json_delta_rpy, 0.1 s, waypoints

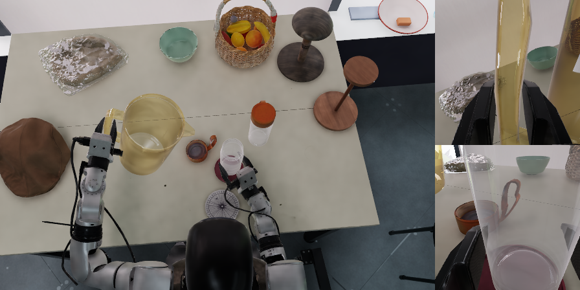R 345 -37 55, 88 48 -1, 48 -88 -1, 63. L 388 280 248, 99 -10 -6, -11 -95 -30, 21. Camera -3 -5 1077, 36 1 -93, -2 -100 -1

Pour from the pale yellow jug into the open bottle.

{"right": {"position": {"x": -0.7, "y": 0.3, "z": 0.6}, "rotation": {"roll": 0.3, "pitch": -0.2, "yaw": 0.7}, "grip": 0.27}, "left": {"position": {"x": 3.6, "y": 42.9, "z": -12.1}, "rotation": {"roll": -11.2, "pitch": -0.9, "yaw": -3.8}, "grip": 0.00}}
